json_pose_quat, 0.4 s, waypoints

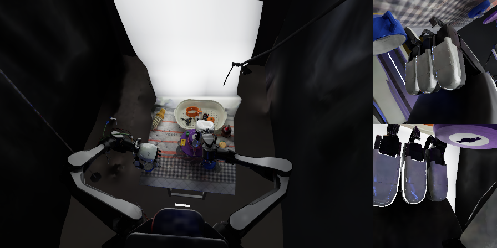R 448 -46 123, 13 63 -76, -98 20 0, 70, tips 33 120 73, 35 23 80, 22 74 7, 37 72 -7, 50 71 -23. L 307 197 47, -50 -3 -86, 6 -100 0, 50, tips 23 -109 80, 23 -32 82, 19 -76 9, 34 -74 0, 49 -77 -18. Camera -94 -8 1162, 52 1 -86, 4 -100 1
{"right": {"position": [0.448, -0.046, 0.123], "rotation": [0.267, -0.594, 0.727, 0.219], "gripper": 0.070, "thumb": [0.033, 0.120, 0.073], "index": [0.035, 0.023, 0.080], "middle": [0.022, 0.074, 0.007], "ring": [0.037, 0.072, -0.007], "little": [0.050, 0.071, -0.023]}, "left": {"position": [0.307, 0.197, 0.047], "rotation": [0.008, 0.965, 0.028, -0.261], "gripper": 0.050, "thumb": [0.023, -0.109, 0.080], "index": [0.023, -0.032, 0.082], "middle": [0.019, -0.076, 0.009], "ring": [0.034, -0.074, 0.000], "little": [0.049, -0.077, -0.018]}}

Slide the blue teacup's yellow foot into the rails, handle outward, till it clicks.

{"right": {"position": [0.449, -0.048, 0.122], "rotation": [0.265, -0.593, 0.728, 0.218], "gripper": 0.026}, "left": {"position": [0.326, 0.185, 0.058], "rotation": [0.016, 0.964, 0.097, -0.248], "gripper": 0.001}}
